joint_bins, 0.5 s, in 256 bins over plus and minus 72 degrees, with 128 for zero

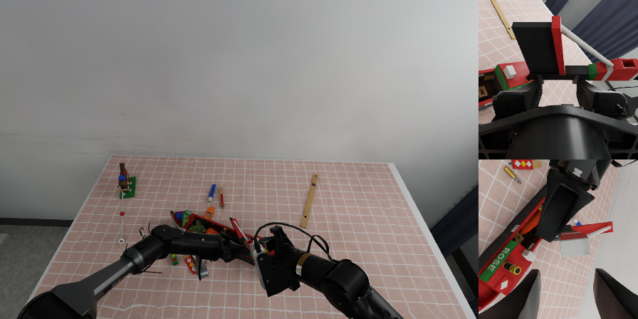R joints 40 60 -62 2 45 -85, 236 -92 298, 57 50 -66, 58 32 74, 40. L joints -24 93 -57 -88 50 -110, 282 -33 210, 15 -91 -39, -67 -38 64, 47. Camera -43 -37 890, 70 2 -71, 3 -100 0

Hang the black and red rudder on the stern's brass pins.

128 128 128 129 128 125 104 128 128 128 129 128 128 6
